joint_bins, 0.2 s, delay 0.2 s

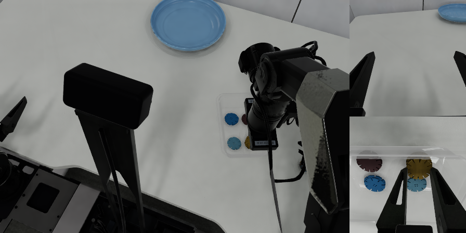R joints 32 113 -77 53 1 98, 261 -166 26, 0 2 -100, -91 -41 -1, 28. L joints 0 1 -1 0 -2 3, 123 325 116, 100 -3 -3, -3 -100 -6, 97. Camera -92 -132 690, 45 18 -87, 37 -93 0

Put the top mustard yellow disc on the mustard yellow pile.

128 128 128 128 128 129 109 128 128 128 128 128 128 255
